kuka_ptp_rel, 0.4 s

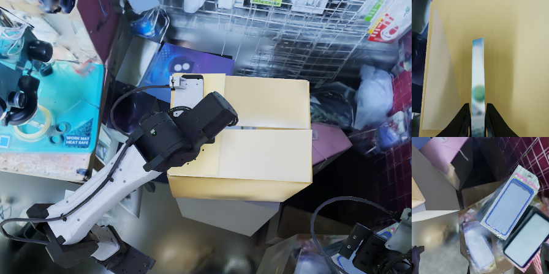R joints -13 78 98 -83 -6 -11, 279 -277 298, 46 0 -89, -1 -100 0, 98. L joints -24 89 106 -80 -29 -47, 335 171 312, 56 28 -78, 49 -87 4, 14. Camera 69 -15 1054, 30 17 -94, 49 -87 0

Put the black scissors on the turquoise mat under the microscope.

L: PTP_REL {A1 0.37, A2 1.22, A3 4.81, A4 -3.65, A5 0.04, A6 0.53}
L: GRIP(0.0)
